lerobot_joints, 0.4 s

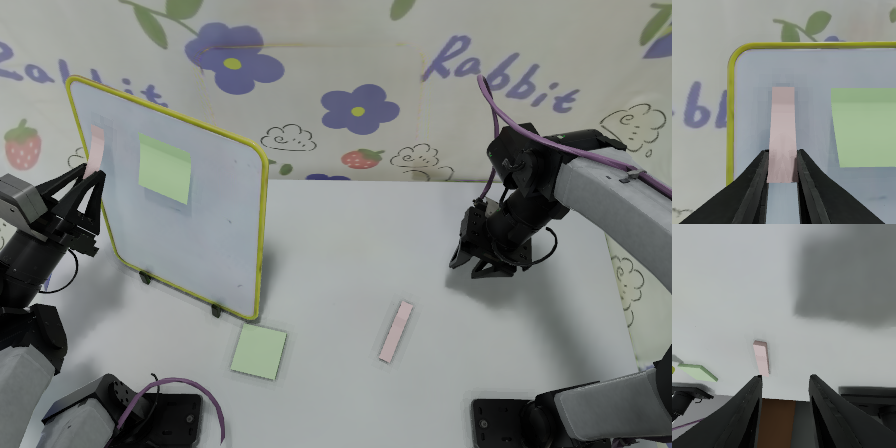R joints 12 97 66 -71 -21 30, 228 -202 96, -27 31 -91, -38 -90 -20, 33. L joints 31 56 14 47 55 -4, 297 326 252, 91 -41 6, -41 -91 0, 19. Camera 48 -5 710, 38 1 -93, 2 -100 -1
{"right_j1.pos": 11.7, "right_j2.pos": 97.1, "right_j3.pos": 66.0, "right_j4.pos": -71.1, "right_j5.pos": -20.9, "right_j6.pos": 30.1, "right_grip.pos": 37, "left_j1.pos": 30.5, "left_j2.pos": 55.6, "left_j3.pos": 14.0, "left_j4.pos": 47.0, "left_j5.pos": 54.6, "left_j6.pos": -4.4, "left_grip.pos": 21}

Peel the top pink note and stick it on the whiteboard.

{"right_j1.pos": 11.7, "right_j2.pos": 97.1, "right_j3.pos": 66.0, "right_j4.pos": -71.1, "right_j5.pos": -20.9, "right_j6.pos": 30.1, "right_grip.pos": 38, "left_j1.pos": 25.3, "left_j2.pos": 68.7, "left_j3.pos": 12.6, "left_j4.pos": 65.5, "left_j5.pos": 48.6, "left_j6.pos": -7.2, "left_grip.pos": 20}
